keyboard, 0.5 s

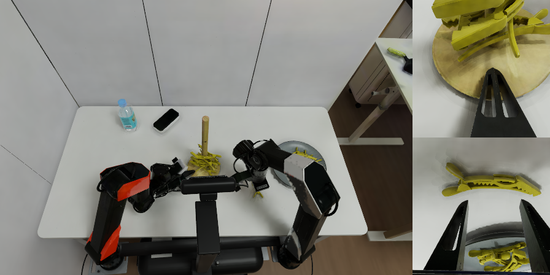R 213 901 385, 13 99 9, -28 -5 96, 45. L -36 938 436, 75 37 55, 58 2 -81, 0. Camera 953, 2 84 54, 100 -2 0

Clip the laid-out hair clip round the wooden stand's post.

R> d3 r2 s16 i18 e40 j11
